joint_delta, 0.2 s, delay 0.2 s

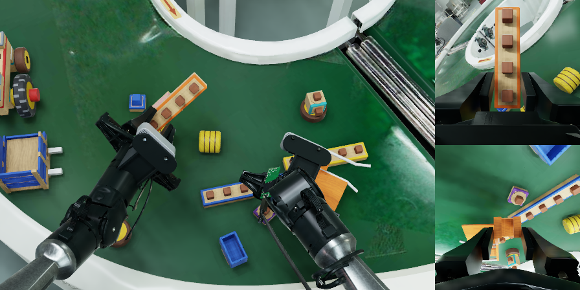R joints 42 115 -98 -12 64 61, 372 -25 88, 35 0 -94, 24 97 9, 41. L joints -16 88 -43 -15 -20 49, 438 206 163, 94 -16 -31, -32 -76 -57, 30. Camera 10 22 1019, 42 9 -90, 20 -98 0

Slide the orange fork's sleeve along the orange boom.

R411467478673411484459 L425504510531475548470
